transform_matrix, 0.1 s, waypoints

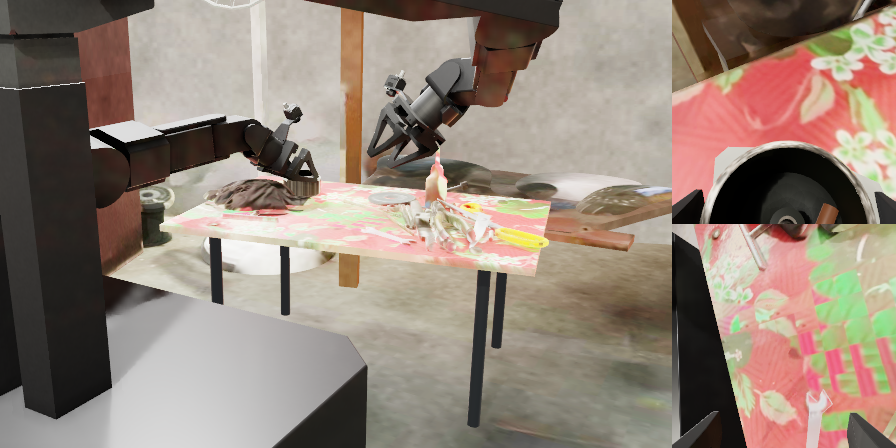R 478 -150 127, -24 64 -73, 88 -17 -44, 59. L 616 99 42, 77 -28 -57, -34 -94 0, 75. Camera -607 -667 361, 84 47 -28, 49 -87 1
right matrix: 0.405 0.882 -0.242 0.478 0.746 -0.166 0.645 -0.150 0.528 -0.442 -0.725 0.127; gripper: 0.059
left matrix: 0.538 -0.342 0.771 0.616 -0.200 -0.940 -0.278 0.099 0.819 -0.005 -0.573 0.042; gripper: 0.075

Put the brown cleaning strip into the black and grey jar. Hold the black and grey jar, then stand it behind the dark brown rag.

right matrix: 0.401 0.883 -0.243 0.477 0.742 -0.158 0.652 -0.149 0.537 -0.442 -0.718 0.126; gripper: 0.060
left matrix: 0.538 -0.338 0.772 0.619 -0.195 -0.941 -0.276 0.096 0.820 -0.002 -0.572 0.041; gripper: 0.070
